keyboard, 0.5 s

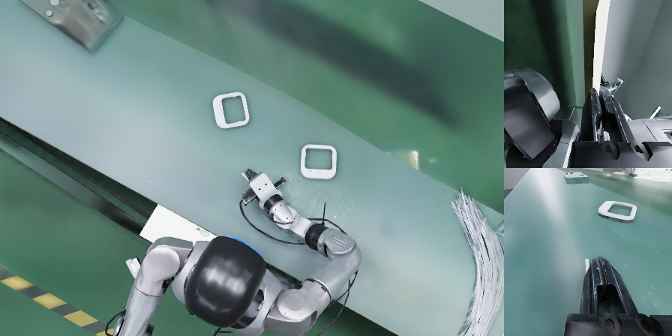R -7 1270 186, -55 40 73, 79 -3 61, 0. L -199 1272 -17, 47 14 87, 6 -99 13, 1. Camera 1277, 0 99 15, 100 0 0

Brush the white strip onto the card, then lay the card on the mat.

R> a20 s7 L> x1
